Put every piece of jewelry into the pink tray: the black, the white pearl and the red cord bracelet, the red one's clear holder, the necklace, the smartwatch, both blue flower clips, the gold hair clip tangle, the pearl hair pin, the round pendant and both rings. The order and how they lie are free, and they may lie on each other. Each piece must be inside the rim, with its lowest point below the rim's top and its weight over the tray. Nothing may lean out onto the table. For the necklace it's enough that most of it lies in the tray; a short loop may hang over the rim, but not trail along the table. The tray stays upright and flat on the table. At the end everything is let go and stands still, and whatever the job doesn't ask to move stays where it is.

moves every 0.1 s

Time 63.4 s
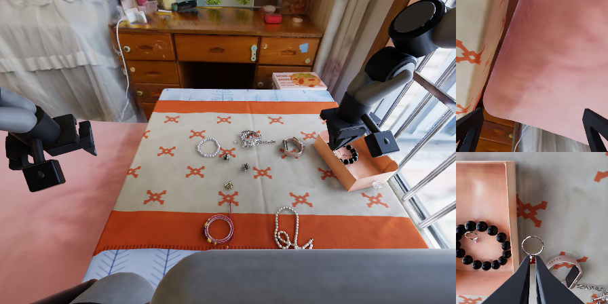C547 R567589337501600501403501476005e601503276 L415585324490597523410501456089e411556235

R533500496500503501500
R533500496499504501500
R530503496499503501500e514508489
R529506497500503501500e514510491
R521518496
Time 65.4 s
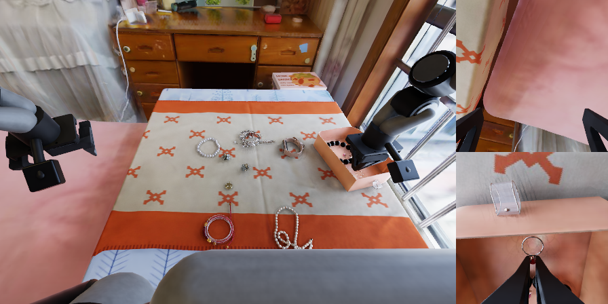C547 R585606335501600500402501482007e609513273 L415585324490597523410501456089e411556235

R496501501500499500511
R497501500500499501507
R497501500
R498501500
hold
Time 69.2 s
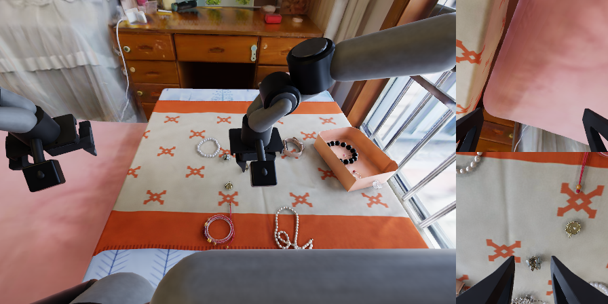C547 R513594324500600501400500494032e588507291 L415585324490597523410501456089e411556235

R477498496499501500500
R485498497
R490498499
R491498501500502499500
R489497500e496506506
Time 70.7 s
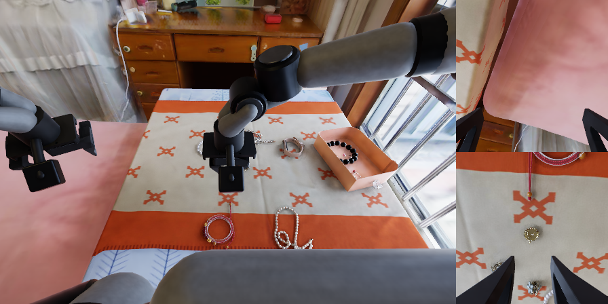C547 R501595322500600500400500496032e581511297 L415585324490597523410501456089e411556235

R501496502
R500497501
hold
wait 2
R501511501499502500500
R501522501500504500500
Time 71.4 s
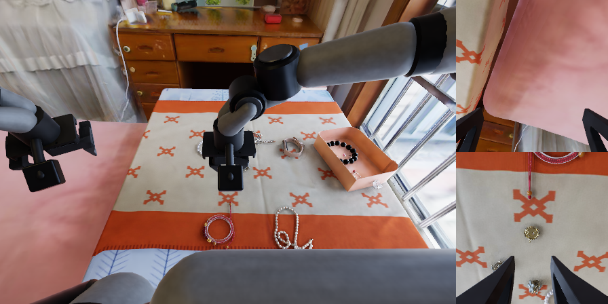C547 R501596322500600500400500498032e581511297 L415585324490597523410501456089e411556235

R501530501500504500500
R501531499499502501500
R499523501
R499519500
R498512499
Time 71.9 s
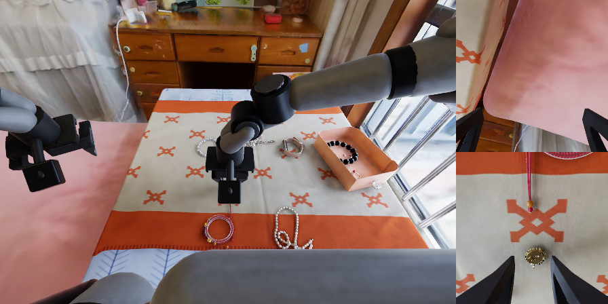C547 R502607322500600499400500501032e580517300 L415585324490597523410501456089e411556235

R498508500
R499504501
R500503501
R500502500501500500495
R500503500501500500495
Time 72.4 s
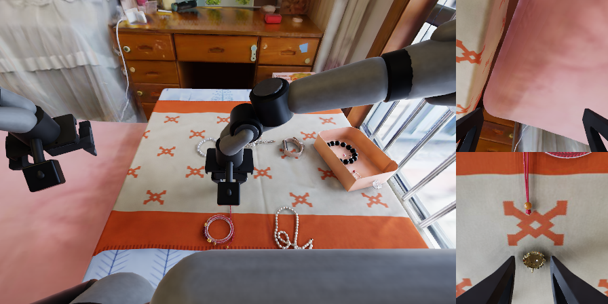C547 R502608323501600500400501501030e580518300 L415585324490597523410501456089e411556235

R500502500500500500490e502504501
R499500499500500500490
R499500500500500500490
R500499501501500500490
R501499501500500500491
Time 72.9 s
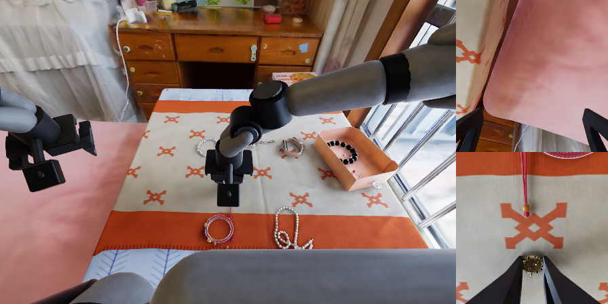C547 R502609323500600500400500501018e580519300 L415585324490597523410501456089e411556235

R501499500500500500495
R500499499500500500495
R499495499500500500495
R500491500500500500505
R501481501
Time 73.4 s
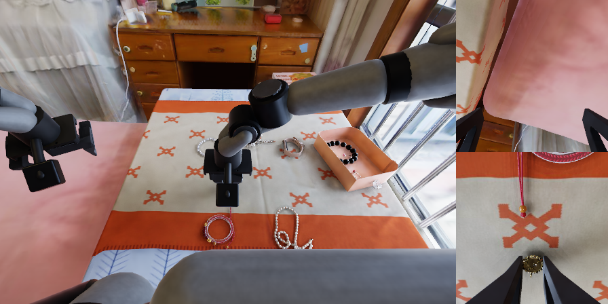C547 R501607322500600500400500501018e580518300 L415585324490597523410501456089e411556235

R502474500
R501469502
R502470501
R503482501
R502493501
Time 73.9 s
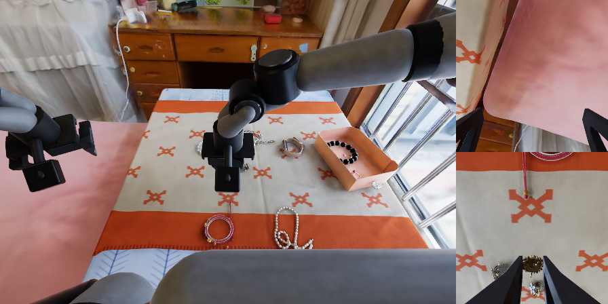C547 R501596323500600501400500501018e582512297 L415585324490597523410501456089e411556235

R502499500
R502499499
R502499499
R502500499
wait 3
R513497502
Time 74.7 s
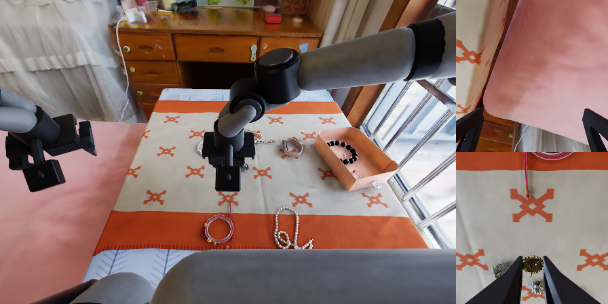C547 R502596322500600500400500500018e583512297 L415585324490597523410501456089e411556235

R526495503
R534493507
R535493508
R534493506
R534494506
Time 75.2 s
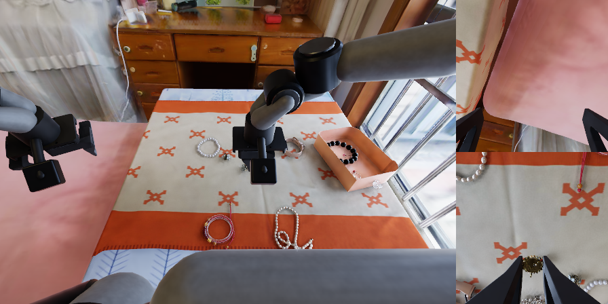C547 R518593324500600499400500501018e592509289 L415585324490597523410501456089e411556235

R535494507e521498482
R534494507e520500482
R534494508
R535496507
R535496508
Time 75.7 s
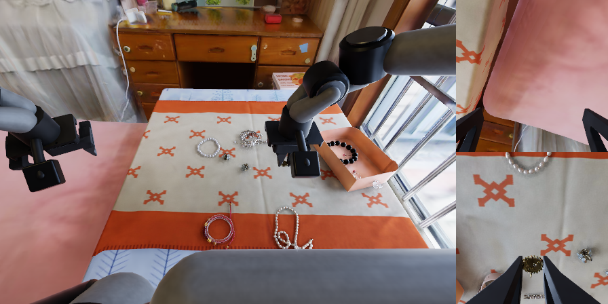C547 R535590326501600499400501500018e601507280 L415585324490597523410501456089e411556235

R535496510
R535497510
R535499509
R535500508
R535500508
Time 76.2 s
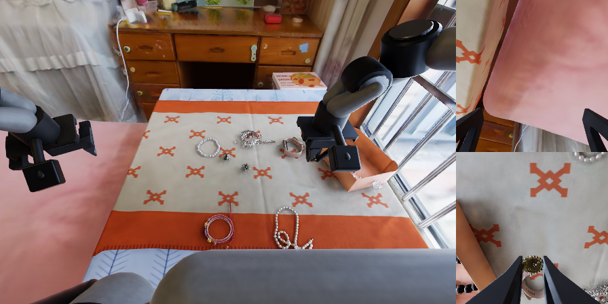C547 R552590329501600499400501500018e606507273 L415585324490597523410501456089e411556235

R535499509e511505489
R535499509e511506490
R537501507
R537502505
R535500507
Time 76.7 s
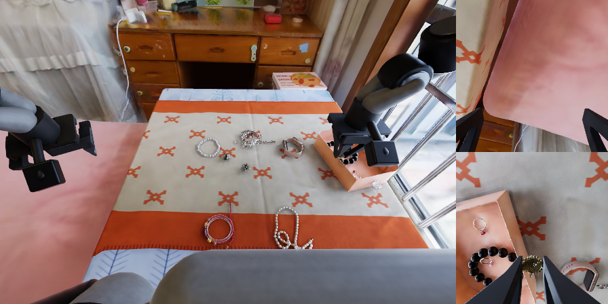C547 R569589332501600500400501500018e610508269 L415585324490597523410501456089e411556235

R535499507
R535502507
R535503506
R527512505
R520519504
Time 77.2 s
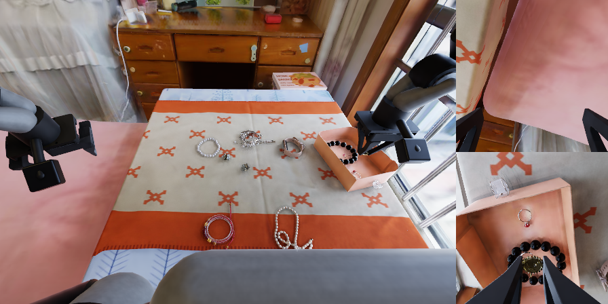C547 R584592335501600501400501500018e612510267 L415585324490597523410501456089e411556235

R509515501
R503514500
R500514501
R500515502
R498514500
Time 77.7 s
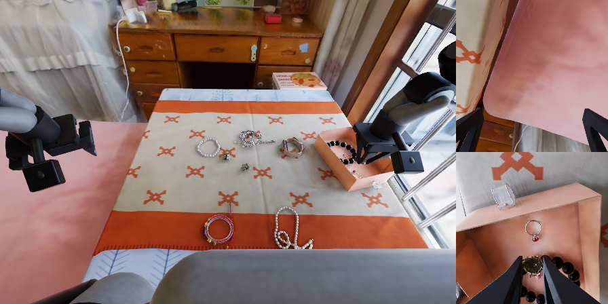C547 R586599335501600500400501501018e613514269 L415585324490597523410501456089e411556235

R498510502
R498507503
R498507502
R498506502
R498505503
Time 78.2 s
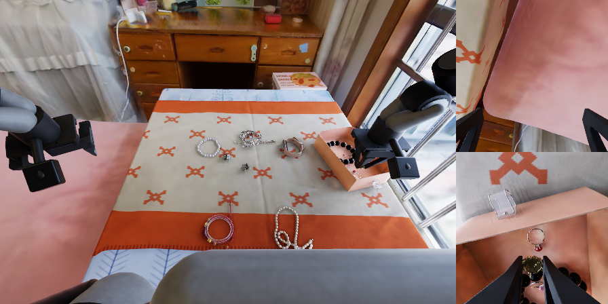C547 R587603334501600499400501501018e613515269 L415585324490597523410501456089e411556235

R498505503
R497505503e503507502
R497504503e503507502
R498503501500500500514
R503502500500500499511
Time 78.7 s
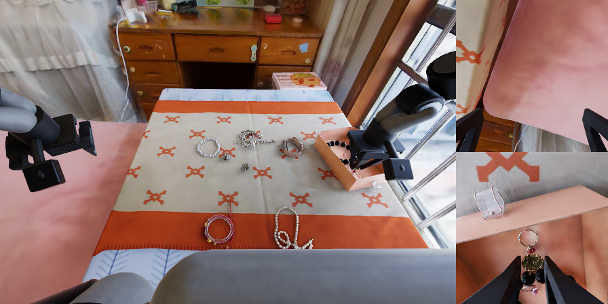C547 R585604335500600500400500500025e614517270 L415585324490597523410501456089e411556235

R502501501500500500507
hold
hold
hold
hold
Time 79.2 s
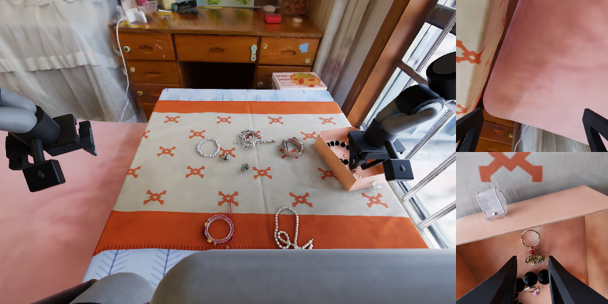C547 R586605335500600500400500500028e614517270 L415585324490597523410501456089e411556235

hold
hold
hold
R499490500
R500481500
R499471500
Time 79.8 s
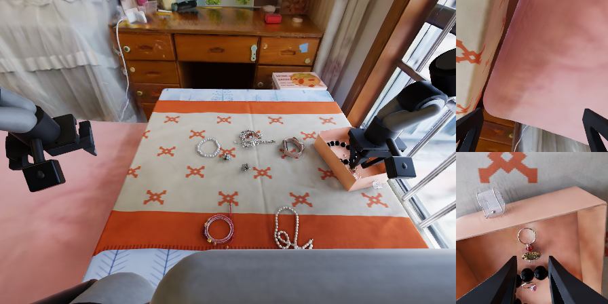C547 R585601335499600499400499500028e614516270 L415585324490597523410501456089e411556235

R502465501
R491471501
R480478501
R470490499
R463497500500498499500
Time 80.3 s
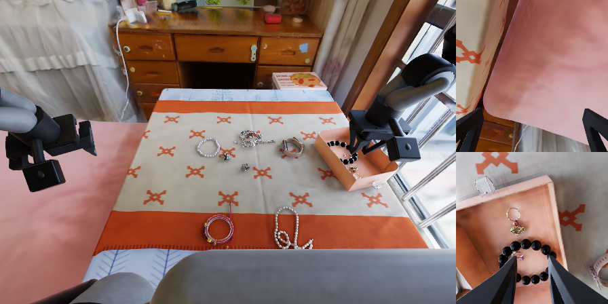C547 R578591336500600500400500502028e612511269 L415585324490597523410501456089e411556235

R462501499
R463501499
R464501499500498500507
R463501499499498500507e496507514
R463502498499498500508e495509515
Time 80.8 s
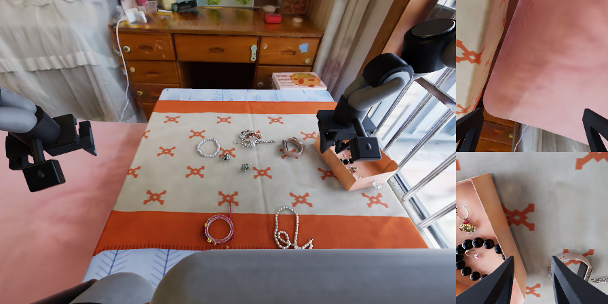C547 R561591337500600501400500500034e609512274 L415585324490597523410501456089e411556235

R462502499
R464504498
R463503497499498499500
R463503496
R463502496
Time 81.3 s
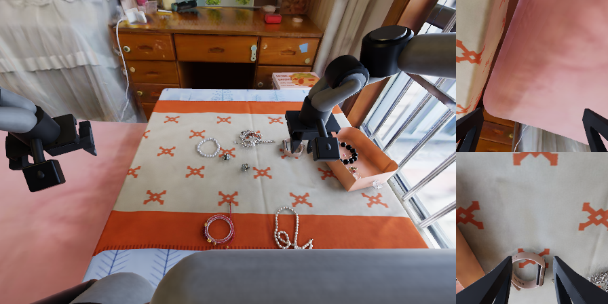C547 R544592338500600501400500500037e605516282 L415585324490597523410501456089e411556235

R464502497
R464503497498498500500
R463503496498497500500e486512520
R464503497e486513519
R478502497
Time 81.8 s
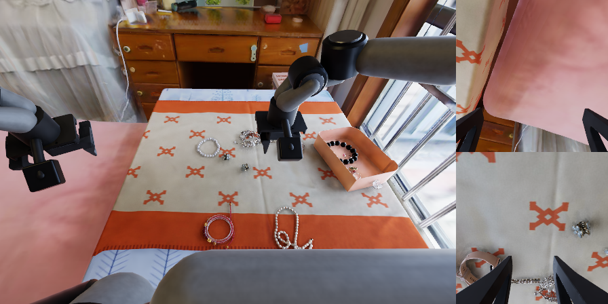C547 R527593338499600501400499497037e598520291 L415585324490597523410501456089e411556235

R480501497
R480500499
R478500499
R485500497
R490500498
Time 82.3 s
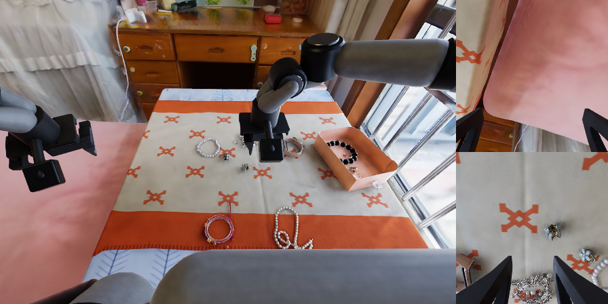C547 R519594338499600500400499496037e594522295 L415585324490597523410501456089e411556235

R491500499
R488500498500499499500
R490500498
R493500499e492495504
R495500500e492494503
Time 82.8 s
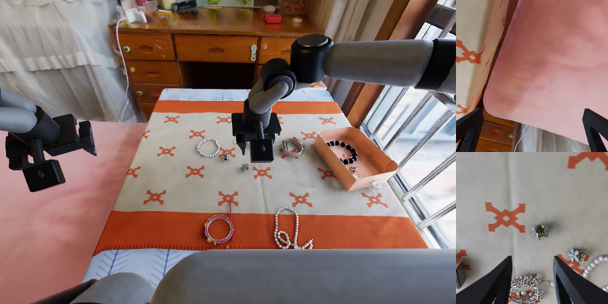C547 R516594338500600501400500496037e591522297 L415585324490597523410501456089e411556235

R495501498
R491499497
R492500497
R495500497
R498500497
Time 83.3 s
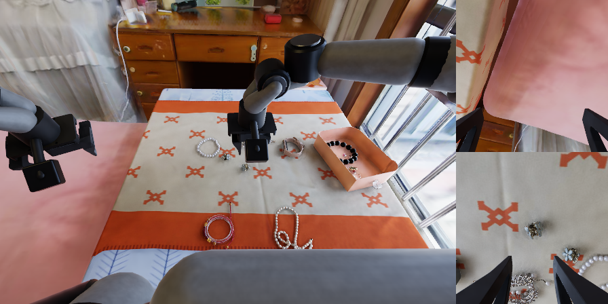C547 R513594338500600501400500496037e589522298 L415585324490597523410501456089e411556235

R500500497
R500501497
R500500497
R500500498
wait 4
R500510499500493500506
